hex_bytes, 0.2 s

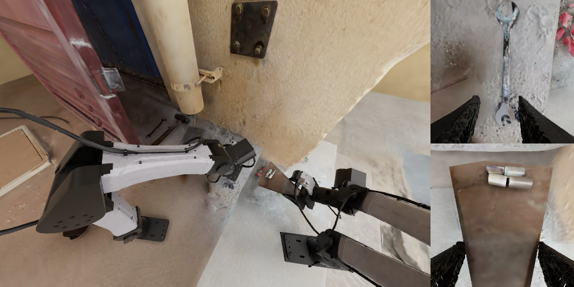R 299 556 151, -52 72 45, 61 -5 79, 83. L 39 502 218, 17 93 32, 85 3 -53, 46. Camera 865, -4 81 58, 100 5 0

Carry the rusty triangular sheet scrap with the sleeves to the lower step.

75283974E72F7E78D28B580676D6FA80A7F9804829
